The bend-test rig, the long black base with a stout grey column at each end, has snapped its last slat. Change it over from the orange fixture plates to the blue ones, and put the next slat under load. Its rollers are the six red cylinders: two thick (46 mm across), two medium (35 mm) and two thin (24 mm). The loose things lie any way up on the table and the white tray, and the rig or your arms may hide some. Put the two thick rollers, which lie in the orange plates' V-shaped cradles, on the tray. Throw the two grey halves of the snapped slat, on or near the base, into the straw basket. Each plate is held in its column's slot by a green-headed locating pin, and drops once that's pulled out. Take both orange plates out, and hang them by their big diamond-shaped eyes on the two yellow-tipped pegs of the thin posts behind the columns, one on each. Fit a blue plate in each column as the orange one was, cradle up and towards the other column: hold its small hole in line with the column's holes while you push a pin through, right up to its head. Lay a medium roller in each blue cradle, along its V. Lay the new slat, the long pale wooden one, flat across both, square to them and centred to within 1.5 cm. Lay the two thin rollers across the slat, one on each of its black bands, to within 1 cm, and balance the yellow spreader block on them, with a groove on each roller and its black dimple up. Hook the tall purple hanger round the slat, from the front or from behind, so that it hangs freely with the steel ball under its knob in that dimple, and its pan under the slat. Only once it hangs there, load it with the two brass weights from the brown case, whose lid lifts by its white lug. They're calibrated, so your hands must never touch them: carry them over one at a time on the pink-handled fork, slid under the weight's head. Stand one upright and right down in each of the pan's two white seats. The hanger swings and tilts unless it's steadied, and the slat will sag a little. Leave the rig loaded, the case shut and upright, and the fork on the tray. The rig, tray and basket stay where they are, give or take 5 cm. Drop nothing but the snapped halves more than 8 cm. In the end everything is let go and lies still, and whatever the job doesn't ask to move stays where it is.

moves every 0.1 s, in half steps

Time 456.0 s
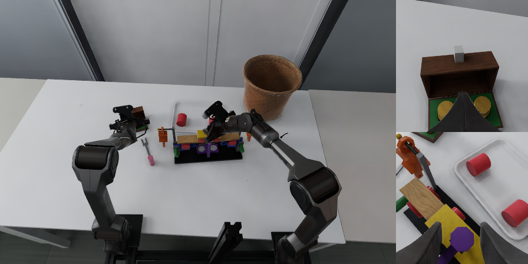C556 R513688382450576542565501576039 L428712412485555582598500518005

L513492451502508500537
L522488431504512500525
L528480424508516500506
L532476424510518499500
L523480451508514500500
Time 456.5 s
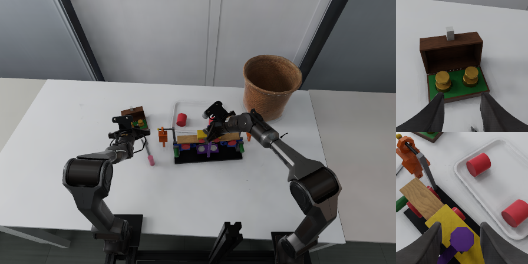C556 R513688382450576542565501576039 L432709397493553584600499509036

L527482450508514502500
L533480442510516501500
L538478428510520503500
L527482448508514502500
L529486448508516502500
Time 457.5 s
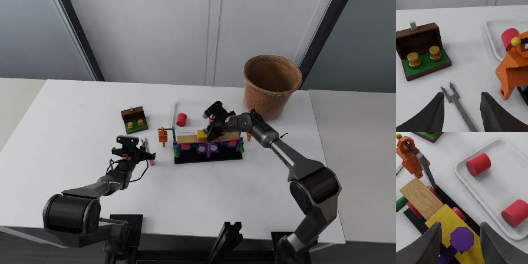C556 R513688382450576542565501576039 L445705373512546588599503485036

L539516438502524502500
L533530446500524502500
L526538457498522500500
L520540465496520500500
L511528479496512498500
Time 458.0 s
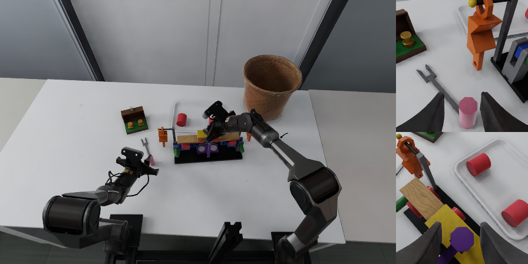C556 R513688382450576542565501576039 L451712363525548584595504469036

L505526488496508498500
L502528492496506498500
L501530490496506498500
L502526492496506498500
L502522492
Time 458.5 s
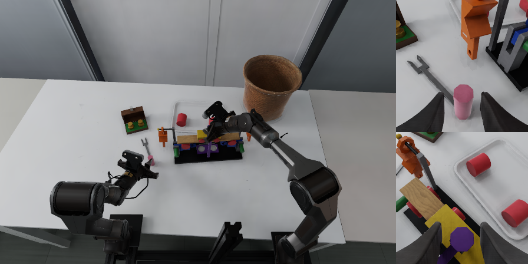C556 R513688382450576542565501576039 L452716362529549582594502465036

L500520494
L500520494498504500500
L498520494
L498518494498504500500
L500512494
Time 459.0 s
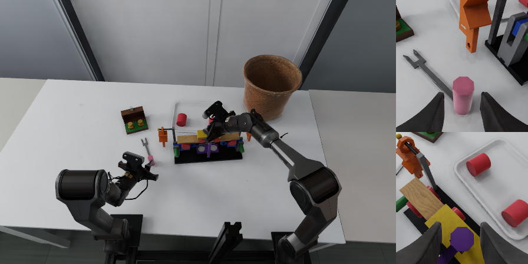C556 R513688382450576542565501576039 L451720362531550581593501464036

L500508494
L500504496
L500504496
L500506496
L500506496
L500504496
L500504496
L500504496
L500504496
L500504496
L500504496
L500504496
L500504496
L500504496
L500504496
L500504496
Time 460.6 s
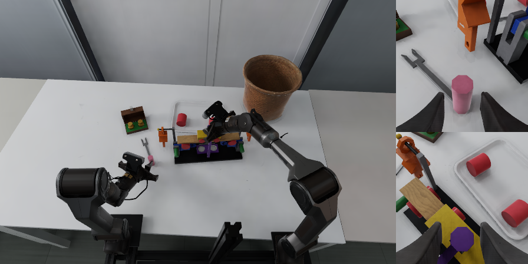C556 R513688382450576542565501576039 L451720362532550581593501463036

L500504496
hold
hold
hold
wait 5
L503504510
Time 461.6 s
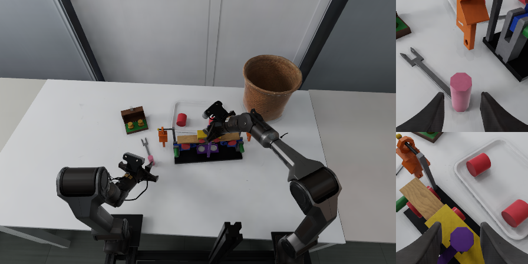C556 R513688382450576542565501576039 L452721361532551580593501462036

L505510518
L505510524
L506504528
L503500526
L503500524
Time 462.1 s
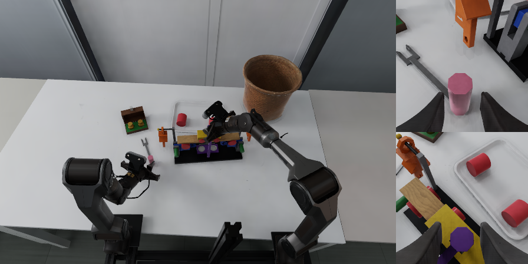C556 R513688382450576542565501576039 L453724363532552579593501462036

L503500524
L503502526
L503500524
L503496518
L501494514
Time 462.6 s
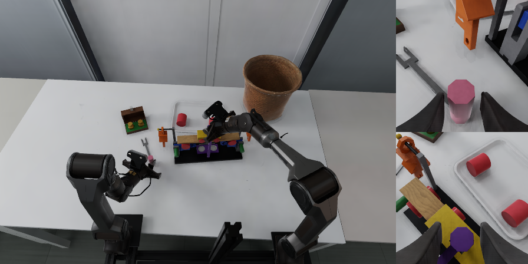C556 R513688382450576542565501576039 L453725366532552579593501462036

L499494512502498500463
L499494510502498500463
L499496510502498500479
L499496510502498500479
L499496510502498500479
L499496510
L499494510
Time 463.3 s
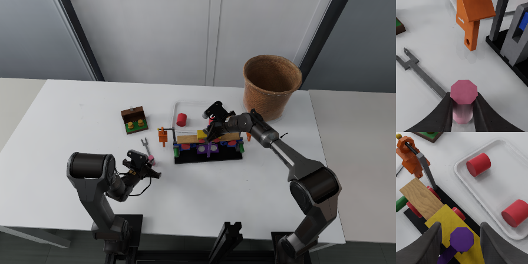C556 R513688382450576542565501576039 L453725366532552580593501462021

L498496508
L500496506
L500496504
L500496504
L500496504
L500496504
L500496504
L500496504
L500496504
L500496504
L498496504
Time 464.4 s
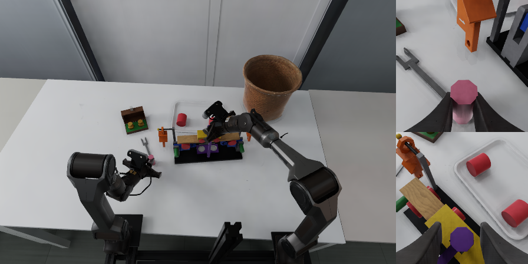C556 R513688382450576542565501576039 L453725366531551580593501463021

L498496504
L500496504
L500496504
L500496504
L500496504
L500496504
L500496504
L500496504
L500496504
L498496504
L498496504
L500496504
L500474504
L500452504
L493446512500506500490
L485452521498510500490
L478470533498514502490
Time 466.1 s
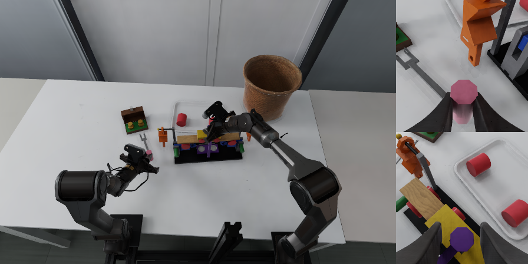C556 R513688382450576542565501576039 L452717369534552579592501460021

L478486537500514502490
L482492533500512502490
L486498529500508502490
L491498527
L491500525
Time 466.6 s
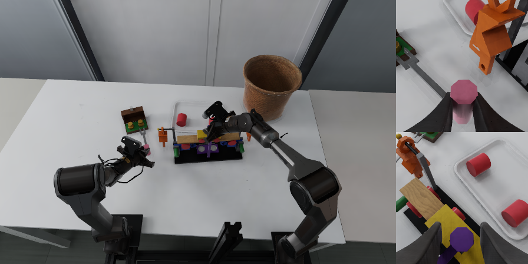C556 R513688382450576542565501576039 L449717375538553576589502454021

L491498523
L493496518
L495496518
L493496518
L493496520
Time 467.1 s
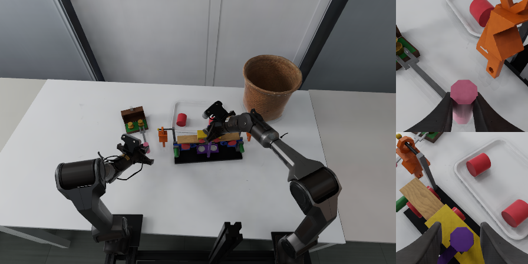C556 R513688382450576542565501576039 L448718378538553576589502454021

L495494516
L497492510
L498492506
L498492504
L498492506
L498492506
L498492506
L498492504
L498492504
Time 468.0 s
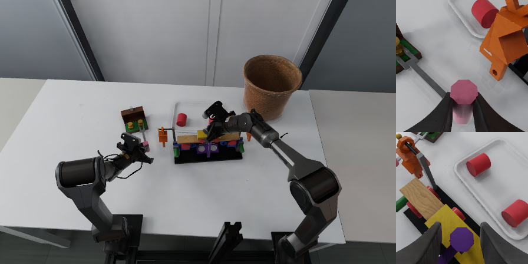C556 R513688382450576542565501576039 L447718379538553576589502454021

L498494504
L498494504
L498494504
L500494504
L500494504
L500494502
L500496502
L500496502
L500496502
L500496502
L500494502
L500496502
L500496502
L500496502
L500496502
L500496502
R502504500 L498496506
R502508498498500498500 L497500510504500498490
R502508500 L495500514
R502506500 L495498514
R502504500 L493494516
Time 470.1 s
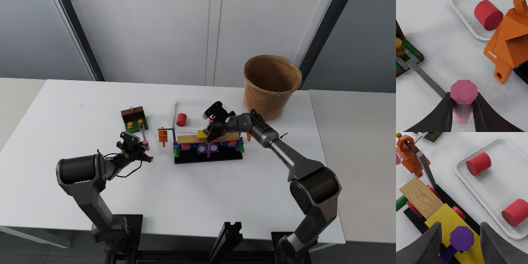C556 R513688382450576542564501576039 L446718381538552576589501455022

R502504500 L495494516
R502506500 L497496510
R502506500 L498498506
R502506500
R502506500
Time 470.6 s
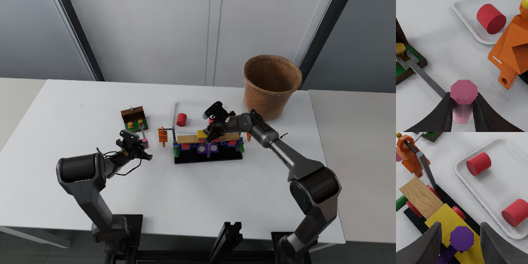C556 R513689382450576541564501576039 L446718383539551577589501454022

R502504500
R502504500
R502504500
R502504500
R502504500
R502504500
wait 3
L500502498
L500504496500500498490
L500504496
L500502498
L504500498
L504500498
L504500498
L504500498
L504498498
L504498498
L504498498
L504498498
L504498498
L504498498
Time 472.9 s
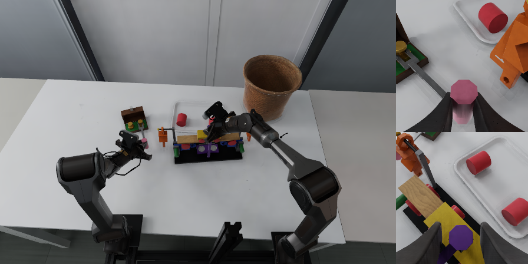C556 R513689382450576541564501576039 L445718383539551577589501455022

L504498498
L504500498
L502502496
L502502496
L502502496
L502502496
L502502496
L502502498
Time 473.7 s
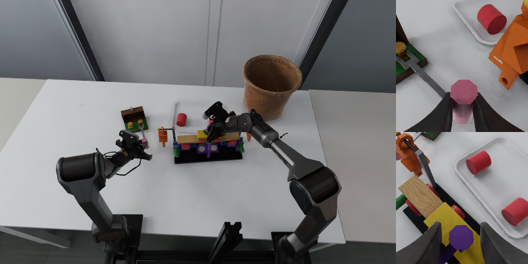C556 R513689382450576541564501576039 L446718383539551577589500455022

hold
hold
hold
hold
L502500498
hold
hold
hold
hold
L502500502
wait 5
R500500500500500500461 L498498506
R500500500500500500461 L496498508
R498500500500500500476 L497498512
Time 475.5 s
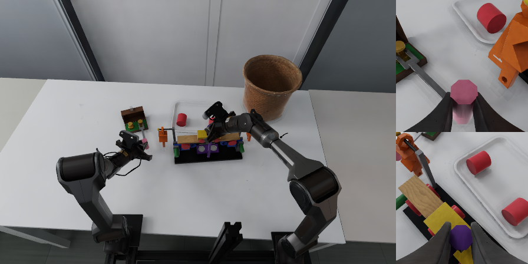C556 R513689382450576541564501576020 L446718383539551577589500454022

R498500500500500500481 L495498516
R500500500500500500481 L495498516
R498500500500500500481 L495498516
L495498514
L495500514
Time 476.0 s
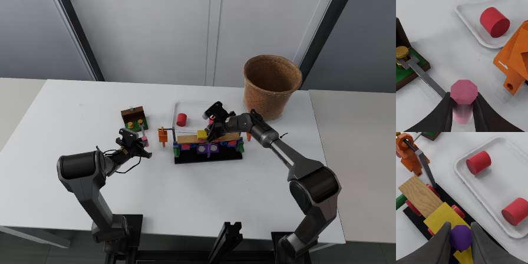C556 R513689382450576541564501576020 L445718386539550577589500455022

L495502514
L495502514
L493502512
L493502512
L495502510
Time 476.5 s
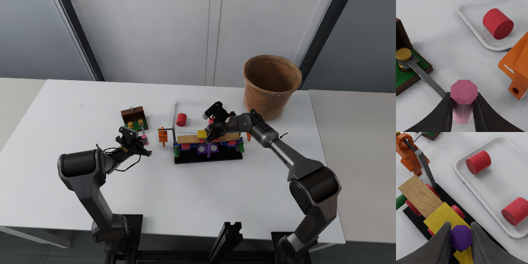C556 R513689382450576541565501576020 L445718388539550577589500455022

L496500506
L496500504
L496500504
L496492504500502504490
L498484504502502504490
L498484504
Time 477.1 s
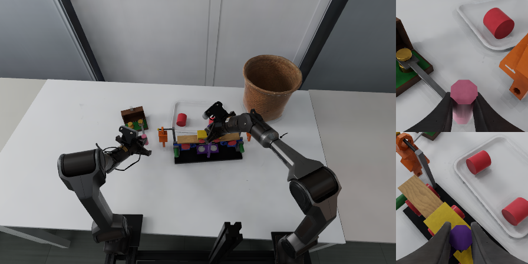C556 R513689382450576541565501576020 L445718388539551577589500454022

L498480504504502502490
L498476506506500502490
L498474506508500504490
L498472506508502504490
L498468504508502504490
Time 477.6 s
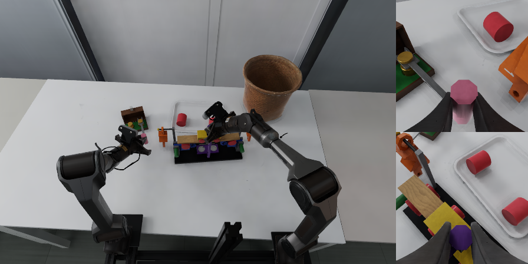C556 R513689382450577541565501576020 L444716388539550577589501454022

L500470504508500502490
L498476504506500502490
L498482504506500502490
L500484504
L500486504
L498484504
L498484504
L498484504
L498484504
L498484504
L498484504
L500484504
L500484504
L498484504
L498484504
L498484504
L500484504
L500484504
L500484504
L498484504
